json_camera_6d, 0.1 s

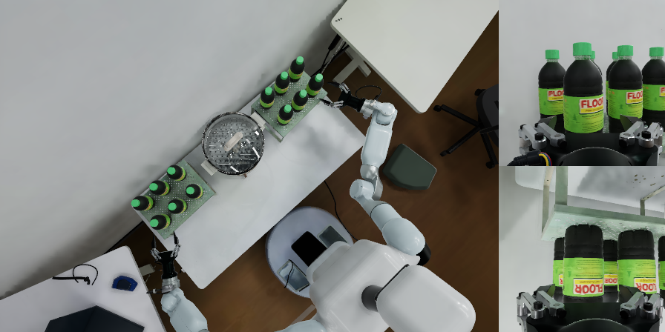R 350 -354 1405, -87 -42 24, -45 88 -11, 89. L -381 302 1332, -17 -97 15, 99 -17 3, 90. Camera 1594, 0 -13 -99
{"right": {"position": [0.350, -0.354, 1.405], "rotation": [0.170, 0.206, 0.964, -0.454, 0.884, -0.109], "gripper": 0.089}, "left": {"position": [-0.381, 0.302, 1.332], "rotation": [0.003, -0.148, -0.989, 0.985, -0.168, 0.028], "gripper": 0.090}}

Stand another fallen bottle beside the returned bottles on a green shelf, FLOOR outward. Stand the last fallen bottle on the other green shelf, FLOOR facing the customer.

{"right": {"position": [0.371, -0.334, 1.368], "rotation": [0.167, 0.209, 0.963, -0.456, 0.883, -0.112], "gripper": 0.090}, "left": {"position": [-0.359, 0.318, 1.294], "rotation": [-0.006, -0.134, -0.991, 0.984, -0.175, 0.018], "gripper": 0.090}}
